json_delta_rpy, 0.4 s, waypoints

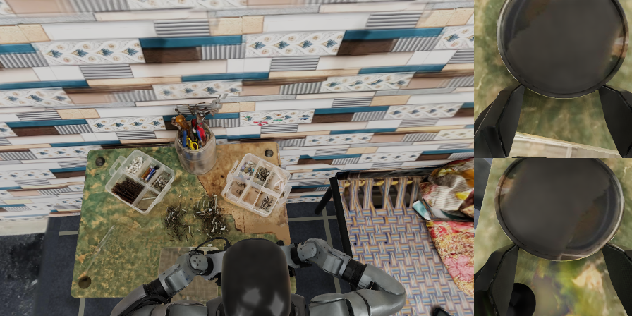R 159 -52 27, -5 68 -74, 100 9 1, 64. L 148 49 21, 4 -64 -77, -99 -11 3, 60. Camera -38 52 1095, 45 -2 -89, -3 -100 1

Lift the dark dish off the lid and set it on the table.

{"right": {"position": {"x": -2.1, "y": -3.9, "z": -8.0}, "rotation": {"roll": -0.1, "pitch": 0.2, "yaw": 0.3}, "grip": 0.77}, "left": {"position": {"x": 1.8, "y": -8.1, "z": -2.0}, "rotation": {"roll": -1.4, "pitch": -1.3, "yaw": -0.7}}}
